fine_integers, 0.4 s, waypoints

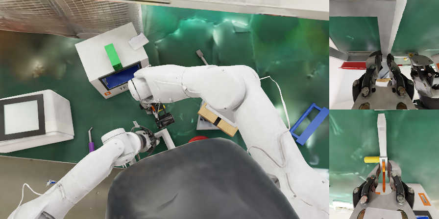R 408 -37 25, -10 -2 -99, -11 99 0, 19. L 281 6 45, 5 -42 -91, 99 11 0, 12. Camera 179 -8 1038, 19 -7 -98, -34 -94 0
40765,-3664,2467,1642,-30336,161,1891,28110,613,4527,18538,20804,-4120,1231

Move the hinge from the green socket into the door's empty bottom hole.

38146,-4128,2647,1388,-30347,146,0,28095,620,4507,18537,20803,-4118,0
